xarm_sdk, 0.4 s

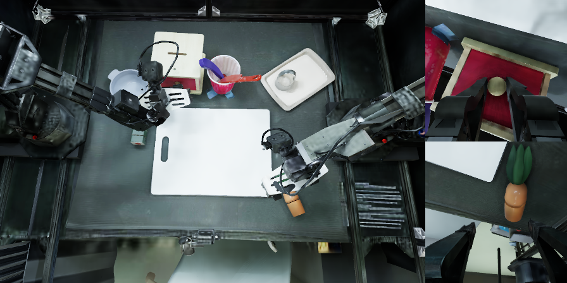R -191 -211 110, -24 -7 -97, 36 -93 -2, 59. L 123 94 58, 75 -25 -61, 4 94 -34, 19. Camera -240 -10 775, 26 -1 -97, 1 -100 1
right.set_servo_cartesian([-190.8, -211.0, 110.0, -178.9, 14.5, 21.3])
right.set_gripper_position(818)
left.set_servo_cartesian([123.0, 94.3, 57.5, -151.1, 45.8, -160.6])
left.set_gripper_position(265)

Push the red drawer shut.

right.set_servo_cartesian([-206.8, -236.6, 88.5, -180.4, 15.0, 20.9])
right.set_gripper_position(825)
left.set_servo_cartesian([123.0, 94.4, 57.5, -151.1, 45.7, -160.5])
left.set_gripper_position(0)
